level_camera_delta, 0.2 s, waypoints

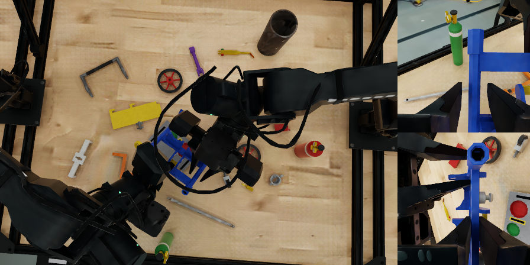R -60 553 0, 63 64 44, -38 75 -55, 6. L -1 566 -10, -48 55 -69, -81 2 58, 22. Camera 756, 0 99 12, 100 0 0

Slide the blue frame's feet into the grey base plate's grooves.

R500500500500500500494 L513482519500502501478
